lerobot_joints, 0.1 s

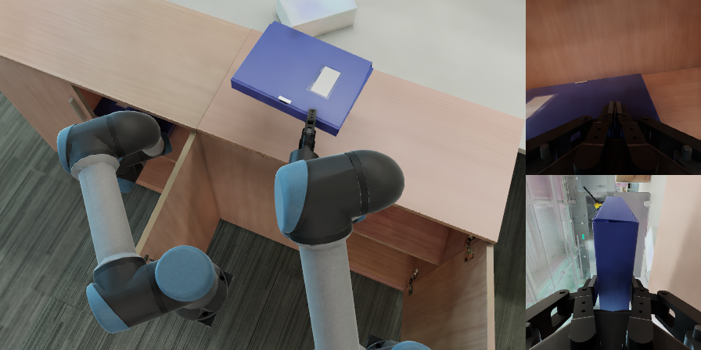R joints -144 -40 119 -258 -113 90, 491 145 163, 98 21 -1, -1 -1 -100, 35. L joints -136 4 64 -56 127 -162, 543 753 -356, 98 10 -17, 7 -98 -17, 1. Camera -133 15 1213, 37 16 -91, 39 -92 0
{"right_j1.pos": -144.4, "right_j2.pos": -39.8, "right_j3.pos": 118.7, "right_j4.pos": -258.3, "right_j5.pos": -113.3, "right_j6.pos": 90.0, "right_grip.pos": 41, "left_j1.pos": -135.9, "left_j2.pos": 4.3, "left_j3.pos": 64.1, "left_j4.pos": -56.0, "left_j5.pos": 127.4, "left_j6.pos": -162.3, "left_grip.pos": 1}

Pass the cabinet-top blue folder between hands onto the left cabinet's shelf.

{"right_j1.pos": -143.2, "right_j2.pos": -40.2, "right_j3.pos": 117.3, "right_j4.pos": -257.0, "right_j5.pos": -116.4, "right_j6.pos": 90.2, "right_grip.pos": 0, "left_j1.pos": -134.8, "left_j2.pos": 6.1, "left_j3.pos": 57.9, "left_j4.pos": -52.0, "left_j5.pos": 124.5, "left_j6.pos": -163.2, "left_grip.pos": 0}
